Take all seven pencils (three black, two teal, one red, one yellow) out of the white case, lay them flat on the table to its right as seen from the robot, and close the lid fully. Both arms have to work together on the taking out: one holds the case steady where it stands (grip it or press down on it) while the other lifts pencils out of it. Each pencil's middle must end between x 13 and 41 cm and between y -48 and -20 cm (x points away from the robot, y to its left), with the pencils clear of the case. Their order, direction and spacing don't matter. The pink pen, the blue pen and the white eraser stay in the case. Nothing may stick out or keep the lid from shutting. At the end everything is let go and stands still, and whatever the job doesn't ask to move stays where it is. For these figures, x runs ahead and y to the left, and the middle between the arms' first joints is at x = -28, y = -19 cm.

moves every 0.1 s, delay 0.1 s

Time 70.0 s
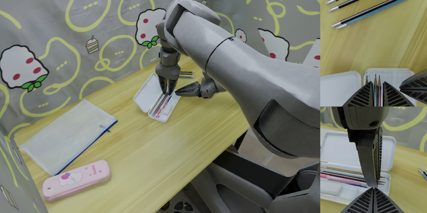C547 R518676439414546520522500597000e654640366 L508680441501600504590501457016e521551370

R502503499 L501501499500500500495
R502503499 L501502499499500499495
R502503499 L501502498499500499495
R501503499 L499501500500501501495
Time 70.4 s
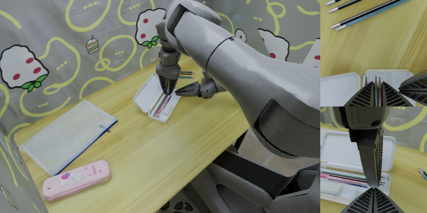C547 R518676439414546520523500597000e654640366 L508680442502600504591500457011e522552370

R501503499 L500501499500501501495
R502503499 L500501498500500500495
R502503499 L500501498500500499495
R501503499 L500495498499500499507
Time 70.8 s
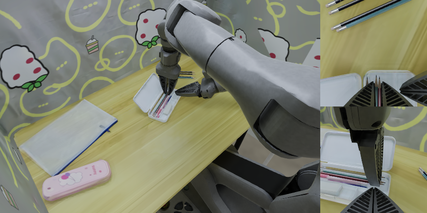C547 R518676439414546520523500597000e654640366 L508680442501600505590501457010e522551370

R501503499 L500488498
R502503499 L498476501
R502503499 L498469501
R501503499 L499478501
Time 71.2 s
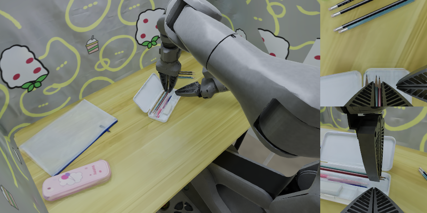C547 R518676439414546520523500597000e654640366 L509674442502600504590500456010e522548370

R501503499 L499491500
R502503499
R502503499
R501503499
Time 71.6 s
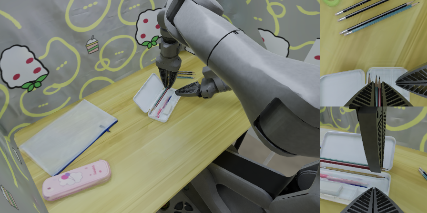C547 R518676439414546520523499597000e654640366 L508670442501600504590501456010e522545369

R501503499
R502503499
R502503499
R501503499
R501503499
R502503499
R502503499
R501503499
R501503499 L510493507502507502500
R502503499 L521486514503514505500
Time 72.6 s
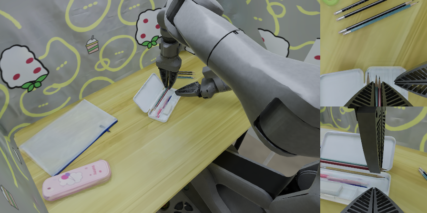C547 R518676439414546520523499597000e654640366 L509670442501600504590501455011e522545369

R502503499 L519488513502512503500
R501503499 L520489514502513503500
R501503499 L523489516503517504500
R502503499 L529489518504521503500
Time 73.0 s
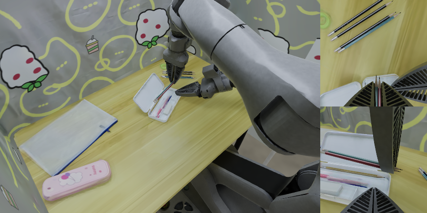C547 R518676439414546520523499597000e654640366 L516665447497600507580507441011e525541369

R502503499 L527492518503521503500
R501503499 L525494517503520503500
R501503499 L526495517503520502500e504498501
R502503499 L525496516503521501500e501500500
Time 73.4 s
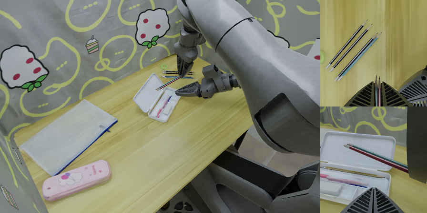C547 R518676439414546520523499597000e654640366 L525661454496599513561513422011e528537369

R502503499 L525499514502520501500
R501503499 L523502514502520501500
R501503499 L523501515502521501500
R502503499 L519505514502521501500
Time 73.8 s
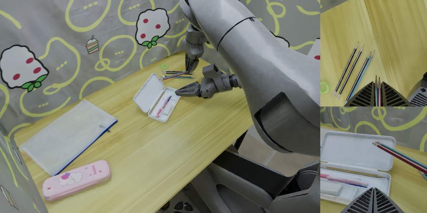C547 R518676439414546520523499597000e654640366 L534661460498598517536517408011e530538370

R502503499 L518509512502520501500e498512503
R501503499 L514518508501520500500e495520504
R501503499 L510527505499520499500
R502503499 L505535502499516499500
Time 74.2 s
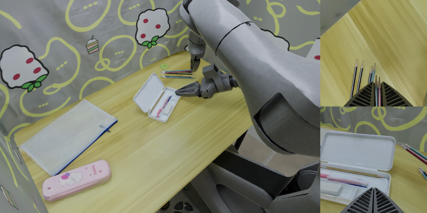C547 R518676439414546520523499597000e654640366 L538666465502598520506519402011e530544371

R502503499 L507537501499513499500
R501503499 L506529499499508499500
R501503499 L507519499500504499500e497518501
R502503499 L505514499e495513500
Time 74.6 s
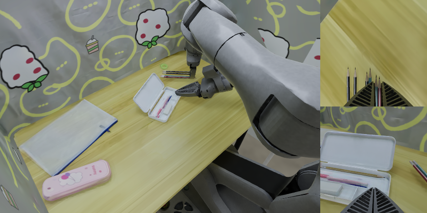C547 R518676439414546520523499597000e654640366 L539675467505598519495519402011e531552373

R502503499 L502512496
R501503499 L502508497
R501503499 L502503499499500500514
R502503499 L502502500500500500507
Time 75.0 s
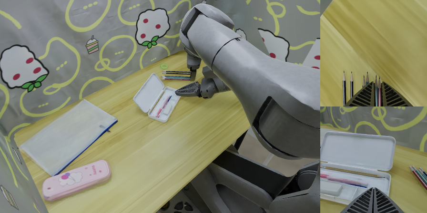C547 R518676439414546520523499597000e654640366 L539678466505598519495519402015e530555373

R502503499 L504502500
R501503499 L503502499
R501503499
R502503499
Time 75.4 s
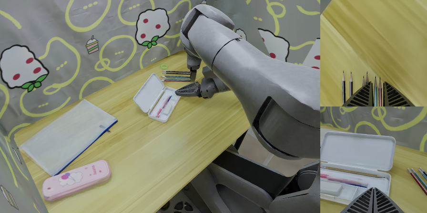C547 R518676439414546520523499597000e654640366 L540679466505598519494519402018e530555373

R502503499
R501503499 L501496500
R501503499 L500492500
R502503499 L500478500
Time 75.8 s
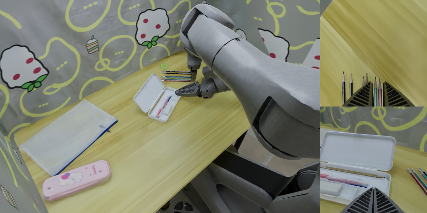C547 R518676439414546520523499597000e654640366 L540678466505598519494519402018e530554373

R502503499 L500467500
R501503499 L500476500e491488496
R501503499 L499491500e493499498
R502503499 L498502497
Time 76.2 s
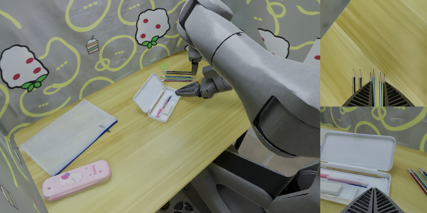C547 R518676439414546520523499597000e654640366 L540669466505598519494520402018e528549372

R502503499 L500502498
R501503499
R501503499
R502503499
R502503499
R501503499
R501503499
R502503499
R502503499
R501503499
R501503499 L488500491498501500500
R502503499 L476500482496502501500
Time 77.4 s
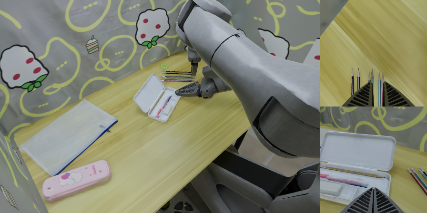C547 R518676439414546520523499597000e654640366 L539669465505598518494519402018e526549371

R502503499 L472499481496502502500
R501503499 L472498481496502502495
R501503499 L470498479496502501495
R502503499 L472498482497502501495
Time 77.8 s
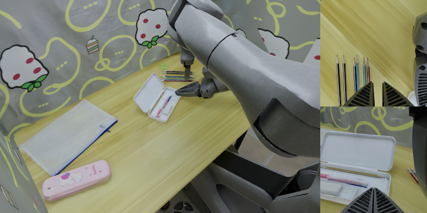C547 R518676439414546520523499597000e654640366 L528669457504599512490512401012e521547369

R502503499 L472500482496502501495
R501503499 L470502479495502502495
R501503499 L472502482496502502495
R502503499 L472503482496502501500
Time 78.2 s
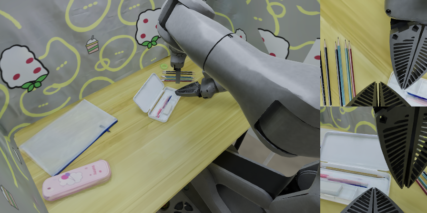C547 R518676439414546520523499597000e654640366 L518670449502600506487506401000e516547367

R502503499 L470505480496502501500
R501503499 L473505482496501502500
R501503499 L482509487497501501500
R502503499 L487514491
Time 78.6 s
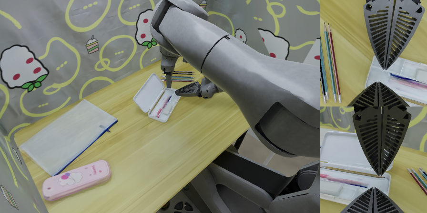C547 R518676439414546520523499597000e654640366 L509672443500600501484501401000e513548366

R502503499 L491515494
R501503499 L495512498e507507505
R501503499 L496509501e510506506
R502503499 L499502505
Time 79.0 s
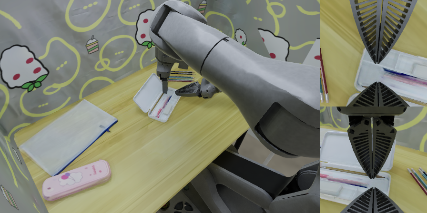C547 R518676439414546520523499597000e654640366 L505678441500600500484500401000e514551367

R502503499 L500502503
R501503499 L500504501
R501503499 L500505500
R502503499 L499505500
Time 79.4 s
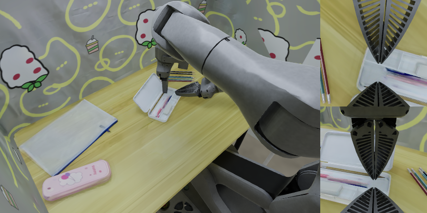C547 R518676439414546520523499597000e654640366 L505678442500600500483500401000e515552368

R502503499 L501503499e505501502
R502503499 L503502498e505498502
R502503499 L505501497
R501503499 L507501496
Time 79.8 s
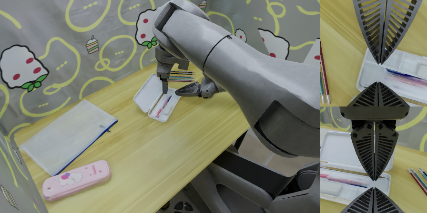C547 R518676439414546520523499597000e654640366 L505679442500600501484500401000e516551368

R501503499 L509501495
R502503499 L509501495
R502503499 L507501496
R502503499 L505500497
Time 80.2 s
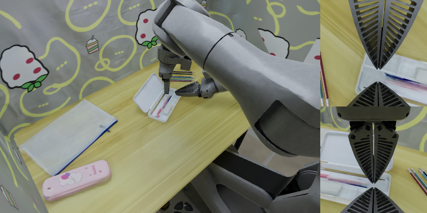C547 R518676439414546520523499597000e654640366 L508679441499600501483500401000e516549367

R502503499 L503499498
R501503499 L502498498
R501503499 L496488500502500499500
R502503499 L491478503504500499500e490478491
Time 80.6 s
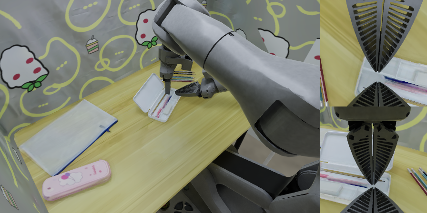C547 R518676439414546520523499597000e654640366 L508678441500600501483501401000e516548367

R502503499 L492482503503481499500
R502503499 L497491502501462498500
R501503499 L498498499500454498500
R501503499 L497500498500454499500
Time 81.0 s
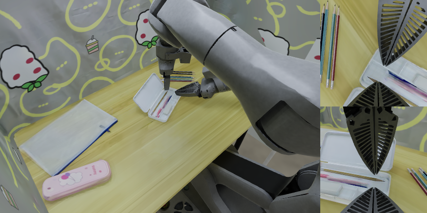C547 R518676439414546520523499597000e654640366 L507673442501600504516504401000e514543365

R502503499 L498501497499455499513
R502503499 L499502496498455498513e502513504
R502503499 L499502496499454498510e502518505
R501503499 L498506492498453498500
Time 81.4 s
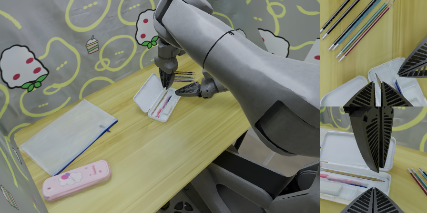C547 R518676439414546520523499597000e654640366 L506672443501600506577503437012e516545367

R501503499 L499506491497473499500
R502503499 L501505493498492499500
R502503499 L503502497
R501503499 L502501498
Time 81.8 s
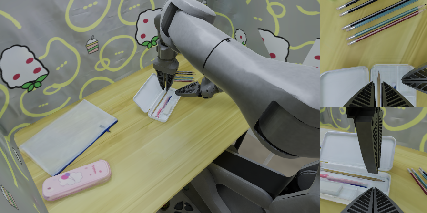C547 R518676439414546520523499597000e654640366 L505673442501600504590501456012e517549368

R501503499 L502501498
R502503499 L502501498
R502503499 L501501498
R501503499
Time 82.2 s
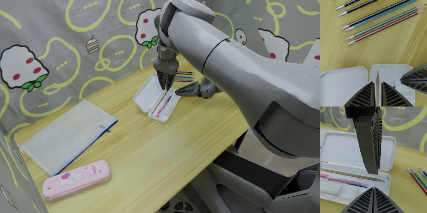C547 R518676439414546520523499597000e654640366 L506673441501600504590501456012e517549368

R501503499
R502503499
R502503499
R501503499
R501503499
R502503499 L501508502
R502503499 L502516504
R501503499 L502514504
R501503499 L500509503
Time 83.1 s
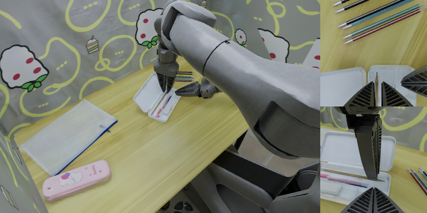C547 R518676439414546520523499597000e654640366 L507677441502600504590500457012e518551369

R502503499 L498505502
R502503499 L498504502
R501503499 L499503502e506501503
R501503499 L498502502e507500503
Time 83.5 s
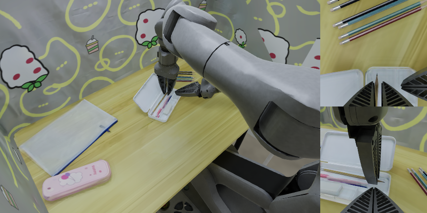C547 R518676439414546520523499597000e654640366 L507679441502600503590500457012e519553369

R502503499 L500500500500500500500
R502503499 L500500500
R501503499 L497499501
R501503499 L498497501
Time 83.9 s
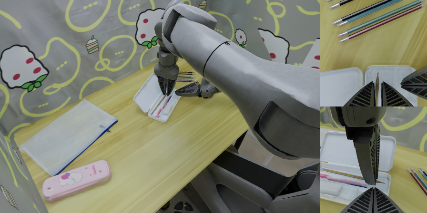C547 R518676439414546520523499597000e654640366 L507679440502600503590500457012e519552369

R502503499 L499497501
R502503499 L498498501
R501503499 L498498502
R501503499 L498498502
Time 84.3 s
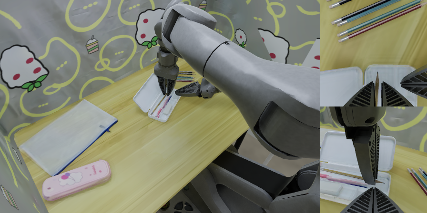C547 R518676439414546520523499597000e654640366 L507679440502600503590499457012e518552369

R502503499 L498498502
R502503499 L498498502
R501503499 L499499502
R501503499
